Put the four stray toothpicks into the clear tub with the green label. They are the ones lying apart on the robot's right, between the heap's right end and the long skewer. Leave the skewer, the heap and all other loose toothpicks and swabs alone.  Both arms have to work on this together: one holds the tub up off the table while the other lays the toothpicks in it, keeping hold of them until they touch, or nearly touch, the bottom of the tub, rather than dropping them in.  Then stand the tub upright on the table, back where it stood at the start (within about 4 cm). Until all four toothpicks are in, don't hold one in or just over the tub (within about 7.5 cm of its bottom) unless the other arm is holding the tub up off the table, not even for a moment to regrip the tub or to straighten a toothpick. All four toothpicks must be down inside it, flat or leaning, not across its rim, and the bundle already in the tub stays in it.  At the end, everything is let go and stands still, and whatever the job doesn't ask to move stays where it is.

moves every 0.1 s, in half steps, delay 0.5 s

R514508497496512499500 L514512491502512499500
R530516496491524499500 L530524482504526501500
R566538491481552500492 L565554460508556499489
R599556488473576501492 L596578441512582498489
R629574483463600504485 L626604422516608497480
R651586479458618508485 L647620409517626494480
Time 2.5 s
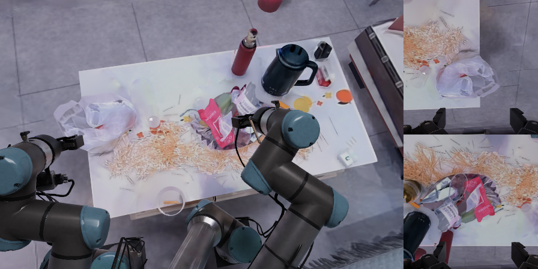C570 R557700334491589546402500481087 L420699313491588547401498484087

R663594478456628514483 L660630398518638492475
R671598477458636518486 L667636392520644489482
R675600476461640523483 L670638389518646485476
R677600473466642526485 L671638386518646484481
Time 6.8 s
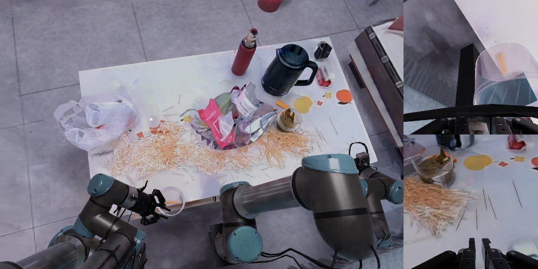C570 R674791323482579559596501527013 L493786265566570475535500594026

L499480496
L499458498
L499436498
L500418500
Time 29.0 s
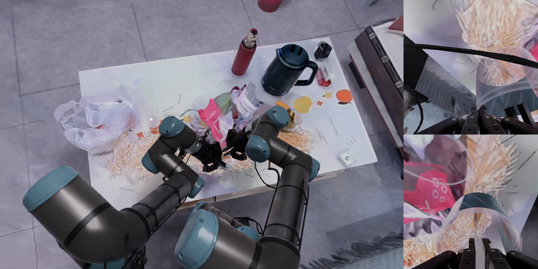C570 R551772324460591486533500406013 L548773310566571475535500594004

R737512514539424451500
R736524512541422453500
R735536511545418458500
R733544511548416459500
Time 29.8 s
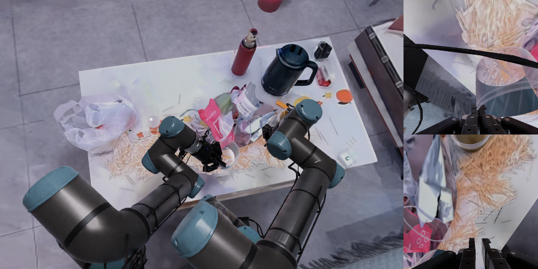C570 R594762328494600497571502430013 L548773310566571475535500594004

R726562509560410484500
R725566510560412491500
R720576509559416495500
R716588509559418501500
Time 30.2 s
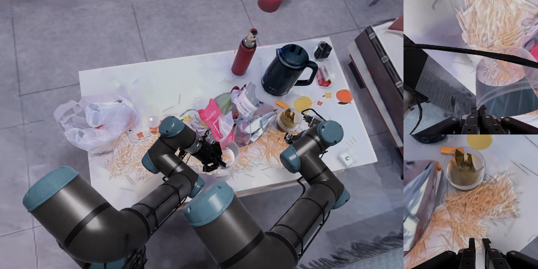C570 R622768330506598518591502460013 L548773310566571475535500594004

R699602508554426505500
R685610506551432508500
R651600505541446510500
R619586503532458508500
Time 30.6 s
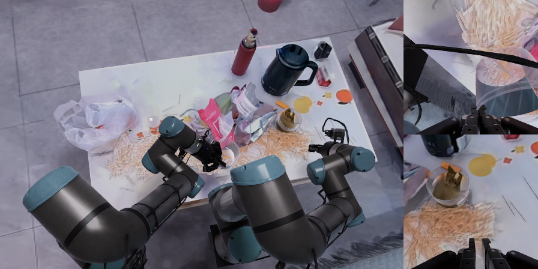C570 R648776332499591542600502497013 L548773310566571475535500594004

R578560501523472505500
R547538501514484504500
R525522500507492502500
R513510500
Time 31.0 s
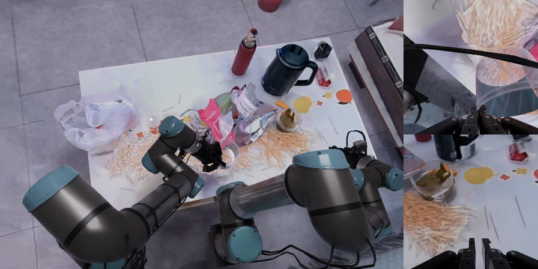C570 R672787333481579558595502530013 L548773310566571475535500594004

R508506499
R504502499
hold
hold
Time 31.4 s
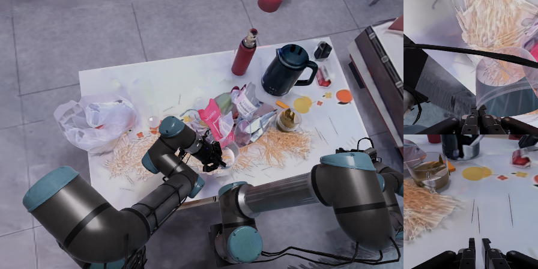C570 R683795334470572563590500543013 L548773310566571475535500594004

hold
hold
R492508515
R487516530
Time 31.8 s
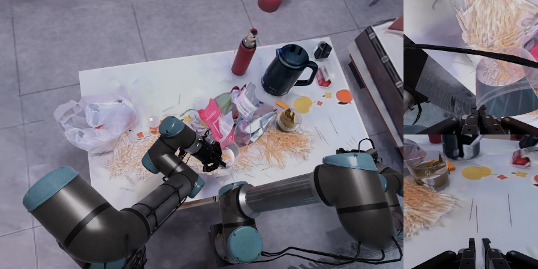C570 R684796334469571563590500544013 L548773310566571475535500594004

R473532558
R461544580
R461552580
R463554573
R473548553
R482540533
R488528521
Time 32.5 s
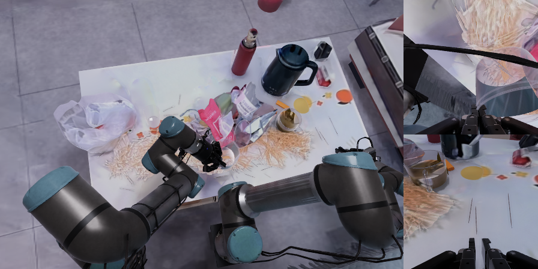C570 R684798337469571563590500544013 L548773310566571475535500594004

R493518511
R494510506
R495504504
R497502503
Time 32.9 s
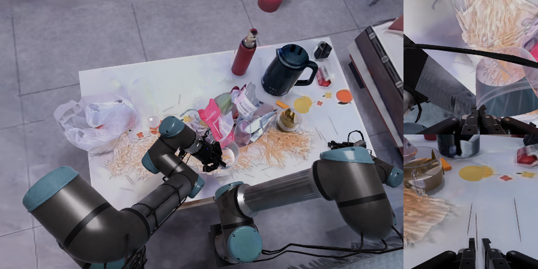C570 R679804346469571563590500544013 L548773310566571475535500594004

R496502501
R496502501
R496502501
hold
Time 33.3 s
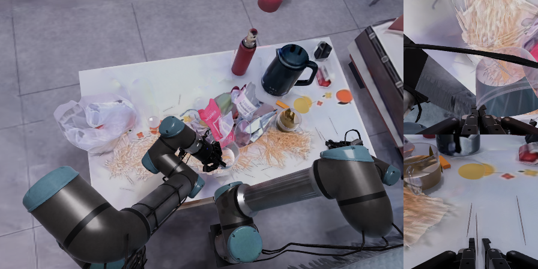C570 R679806347469571563590500544013 L548773310566571475535500594004

R497502499500500500487
R497502499500500500487
R497502499500500500487
hold
R500486494
R503474491
R507452483
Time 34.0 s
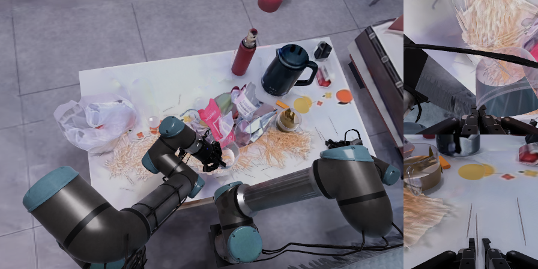C570 R679806347469571564590500544013 L548773310566571475535500594004

R511430477
R513428477
R513430477
R511448482
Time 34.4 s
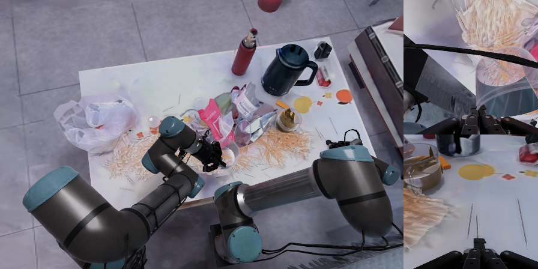C570 R678806347469571564590500544001 L548773310566571475535500594004

R509466489
R506478492
R505488496
R503492497
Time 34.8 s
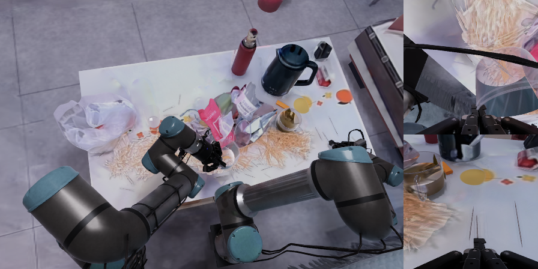C570 R679800345469571563590500544001 L548773310566571475535500594004

R504494499
R504494499
R502496499
hold
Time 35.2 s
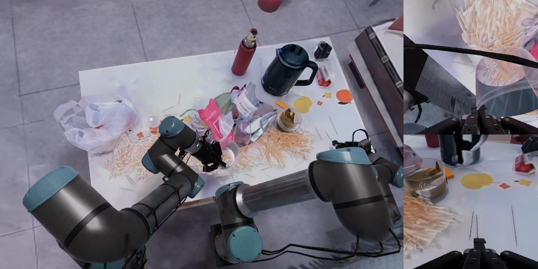C570 R680795343469571563590500544001 L548773310566571475535500594004

hold
hold
hold
hold
